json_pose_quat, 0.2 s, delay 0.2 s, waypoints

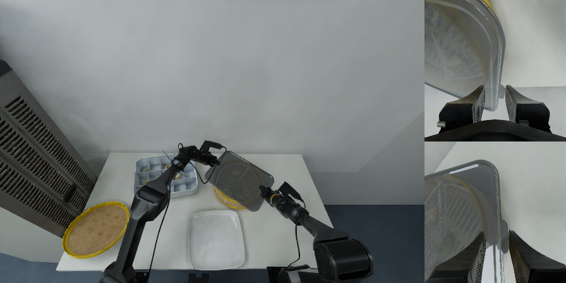R 328 -285 86, 59 -3 -80, -57 -72 -39, 28. L 511 -40 103, 33 -56 -76, 56 76 -32, 28. Camera -82 17 897, 68 -4 -73, -3 -100 3
{"right": {"position": [0.328, -0.285, 0.086], "rotation": [0.103, -0.878, 0.362, -0.295], "gripper": 0.028}, "left": {"position": [0.511, -0.040, 0.103], "rotation": [0.248, 0.242, 0.906, -0.243], "gripper": 0.028}}

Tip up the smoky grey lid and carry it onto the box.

{"right": {"position": [0.331, -0.281, 0.083], "rotation": [0.166, -0.860, 0.368, -0.313], "gripper": 0.027}, "left": {"position": [0.503, -0.050, 0.131], "rotation": [0.255, 0.252, 0.905, -0.227]}}
